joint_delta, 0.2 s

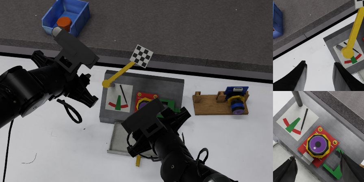R joints 43 102 -54 56 -20 -69, 385 -15 134, 78 35 -51, 58 -71 40, 54. L joints -27 88 -68 25 29 -14, 409 154 238, 75 -10 -65, -40 -86 -33, 33. Camera 18 -46 758, 57 10 -81, 18 -98 0

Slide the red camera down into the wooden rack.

R487534469428496555501 L500500500500500500501
